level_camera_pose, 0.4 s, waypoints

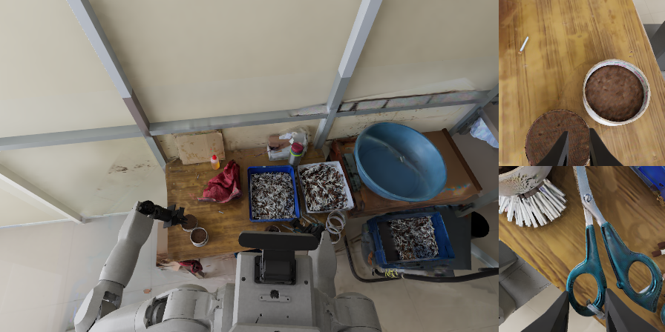R 251 1369 364, -23 95 20, 66 0 75, 25. L -309 1309 426, 67 74 -3, -5 0 -100, 15. Camera 1432, 0 87 49, 100 0 0
R563842341477595520566500575025 L423827357567574497495500400015

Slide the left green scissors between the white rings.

R553828343465590526559500581000 L423827357567574497495500400017
